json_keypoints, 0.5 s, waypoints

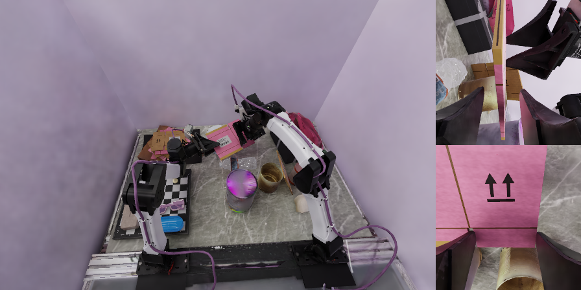R 447 -73 189, 42 21 -89, 44 -90 0, 65. L 430 76 186, 47 -88 4, -26 -9 96, 40. Camera -82 72 826, 63 -1 -78, -5 -100 -3
{"right": {"points": [397.4, -97.7, 295.2, 428.4, -34.7, 189.0, 466.0, -111.0, 188.8]}, "left": {"points": [374.1, 181.9, 181.4, 422.3, 73.1, 214.7, 437.7, 78.7, 157.4]}}

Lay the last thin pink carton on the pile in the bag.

{"right": {"points": [397.4, -97.7, 295.2, 430.7, -39.4, 189.0, 463.7, -106.3, 188.8]}, "left": {"points": [374.2, 181.9, 181.4, 427.7, 75.0, 195.7, 432.8, 76.9, 176.5]}}
